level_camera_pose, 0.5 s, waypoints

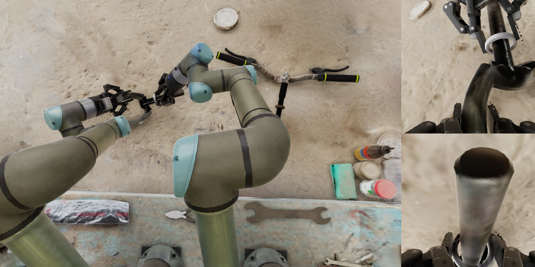R -232 973 327, -65 71 -27, 22 -17 -96, 49. L -358 963 337, 56 68 48, 24 42 -88, 32. Camera 1027, -5 98 18, 100 5 0
R442743332435571473522483404049 L410741334556568548524542412032

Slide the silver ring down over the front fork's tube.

R436744330435571473522483404009 L411741334555568549524543413000
